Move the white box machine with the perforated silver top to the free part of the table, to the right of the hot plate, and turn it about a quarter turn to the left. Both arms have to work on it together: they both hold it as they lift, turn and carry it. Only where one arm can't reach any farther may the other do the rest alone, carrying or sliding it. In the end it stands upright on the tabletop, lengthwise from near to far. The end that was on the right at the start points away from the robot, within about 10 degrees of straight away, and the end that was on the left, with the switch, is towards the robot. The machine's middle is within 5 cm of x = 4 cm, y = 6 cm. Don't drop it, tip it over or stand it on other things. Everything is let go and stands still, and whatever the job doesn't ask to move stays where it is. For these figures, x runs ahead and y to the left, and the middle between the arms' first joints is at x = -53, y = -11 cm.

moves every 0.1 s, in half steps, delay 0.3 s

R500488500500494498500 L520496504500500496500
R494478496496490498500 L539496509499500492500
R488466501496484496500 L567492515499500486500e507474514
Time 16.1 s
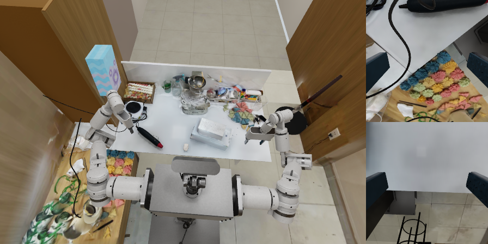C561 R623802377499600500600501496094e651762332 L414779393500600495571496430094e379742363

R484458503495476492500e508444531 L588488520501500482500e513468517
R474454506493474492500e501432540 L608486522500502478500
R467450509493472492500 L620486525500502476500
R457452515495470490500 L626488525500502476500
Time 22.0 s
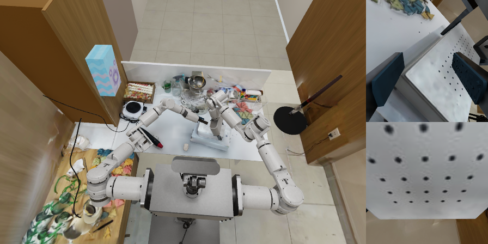C561 R572800394536593489529500596091e590724355 L543792412583556491530443424058e433747367

R500508498 L495484492e485484511
R502514500 L502466502504502500500e491470515
R502514502 L504464502524516502537
R500512502 L506468498540528503537
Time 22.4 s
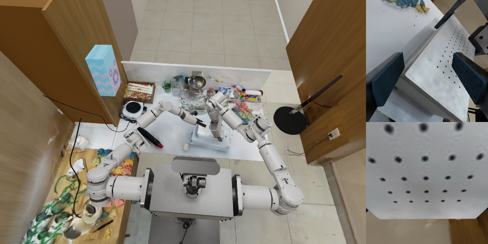C561 R571801393536593492521500598091e592726356 L540792408582556488527443423058e429750367

R500506502 L509474491544530505526
L513480485544528505513
L514488479542528503500
L514494477542530503500
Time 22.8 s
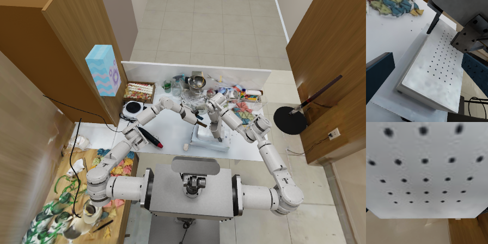C561 R571802393537593492521501598091e593727355 L541785407580559489517460410087e428744369

L518500471544530505500
L522506466544530505500
L518510473536524503500e515530485
L514508475526518502500e517536483
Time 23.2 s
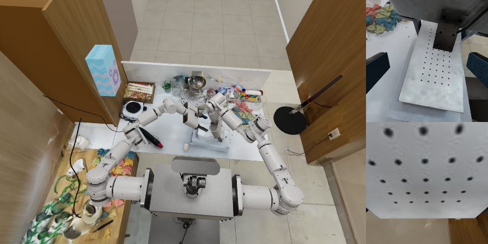C561 R571802393537593492521500598091e592727355 L545783402575565492495493400094e429743370

Re498510498 L507510485512510501500
Re498510498 L502502496
hold
R500500500500500500490
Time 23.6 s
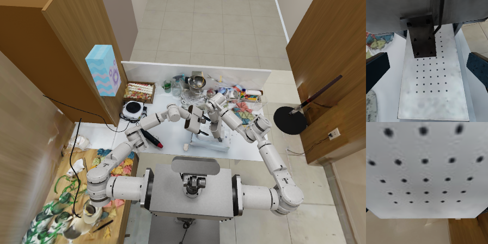C561 R571802392537593492521500598091e593727355 L548784396573568496479517404094e431747368

R500500500
hold
hold
L504512496500496500500
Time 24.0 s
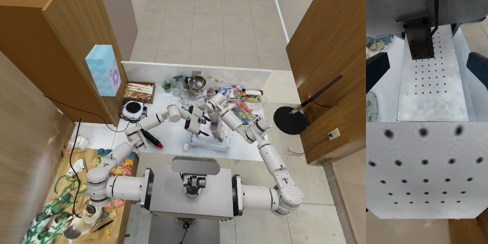C561 R572802393537593492520500598091e593728355 L548784396573568496478518404094e432747368

L509526491500494500500
L506530494
L502530498e509534481
L503520512498500500500e519518487
L504508522494500500500
L503508516484500503500
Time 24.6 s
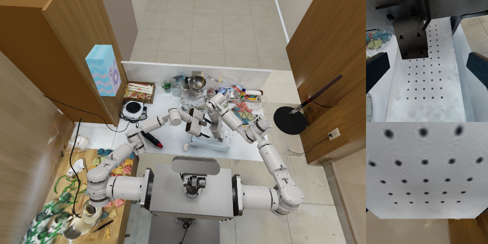C561 R572802393537593492520500598091e593728355 L549789395573568498481518404094e432750366

L502514506478500506500
L504524500482500503500
L502536496486500501500
L500544494492500501500
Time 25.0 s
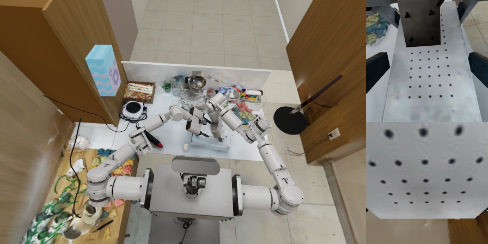C561 R572802393537593492520500598091e593728355 L550793397572569491480509402094e437750365

L499546492
L500536496
L500524498e496500502
L500512500500500500460e494496504
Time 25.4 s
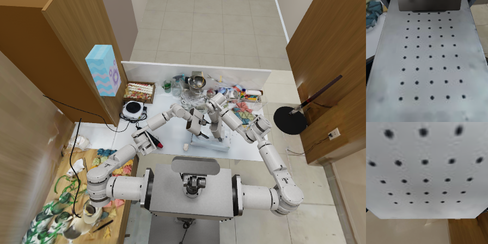C561 R572802393537593492521500598091e593728355 L549801397571569486480500402094e441748364

L500504500500500500460
L500500500500500500460
L500500500500500500460
L500500500500500500460
